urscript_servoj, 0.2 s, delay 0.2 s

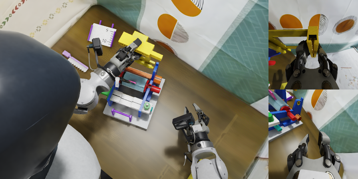R joints -52 -18 19 -98 -58 3 -23, 454 -232 151, 73 64 -23, 66 -59 47, 31. L joints 60 -68 -31 -115 -28 14 56, 483 30 324, 99 -14 2, -2 -2 100, 22. Camera 113 -203 1105, 28 19 -94, 55 -83 0
servoj([-0.9041, -0.3065, 0.3295, -1.7109, -1.0204, 0.0546, -0.3996]) # right
rq_move(189) # right
servoj([1.0507, -1.1876, -0.5389, -2.0025, -0.4974, 0.2423, 0.9844]) # left
rq_move(209) # left

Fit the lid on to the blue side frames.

servoj([1.0562, -1.2603, -0.5392, -1.9312, -0.4800, 0.2440, 1.0567]) # left
rq_move(255) # left
